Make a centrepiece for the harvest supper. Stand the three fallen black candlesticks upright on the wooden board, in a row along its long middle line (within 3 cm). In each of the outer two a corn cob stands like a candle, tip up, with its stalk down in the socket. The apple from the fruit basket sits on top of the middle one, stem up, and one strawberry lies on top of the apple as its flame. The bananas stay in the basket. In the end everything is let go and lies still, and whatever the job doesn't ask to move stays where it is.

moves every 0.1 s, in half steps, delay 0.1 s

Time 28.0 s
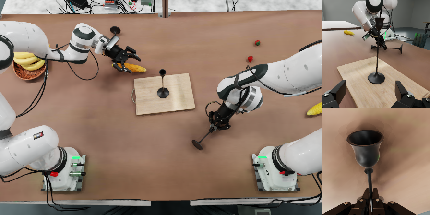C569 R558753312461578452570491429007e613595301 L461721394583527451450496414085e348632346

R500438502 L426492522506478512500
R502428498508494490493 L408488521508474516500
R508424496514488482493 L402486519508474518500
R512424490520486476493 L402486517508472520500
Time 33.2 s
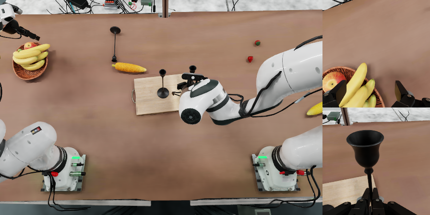C569 R531717369513566574599495486007e611595301 L317711439518593532590498456085e344602315

R456500546526492508493 L428512540482478508500
R464498530516496508493 L426520540482478508500
R470492520512498508493 L420528541480476508500
R474482516512498508493 L414532539478474508500
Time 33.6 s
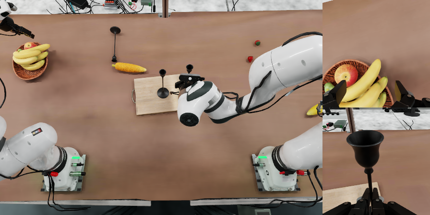C569 R528720374511558580599496490007e609599309 L305713443512596527595497469085e341607321

R476478514512498508493 L426528536480478508500
R476478512512498508493 L434530534482480508500
R482484510508500506493 L444530530482482510500
R488490506506500504493 L450526526482484510500
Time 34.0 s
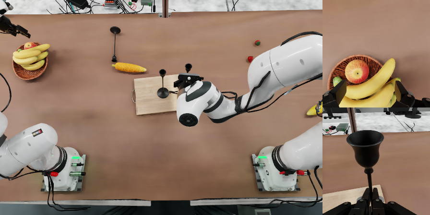C569 R526719375509556582600498491007e608600309 L297717445509597523598496479085e338613327

R494496504 L456522524484486510500
L460518522486488510500
R502504500 L464514518486490510500
R502504500 L466512514486492508500
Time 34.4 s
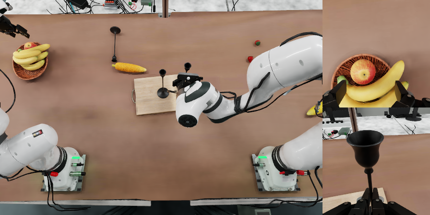C569 R524717376508554584600500491007e608600309 L291721448507598519599495487085e336620332

L468510512486492510500
L468510512488492510500
L470510512488492510500
L476506510488494510500
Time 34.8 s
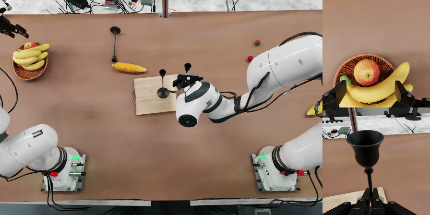C569 R525717376508554583600500490007e607600309 L289723449507598517599495490085e335623334

L480504508490496510500
L482500506490498510500
L484498504490498510500
L486498504490498510500
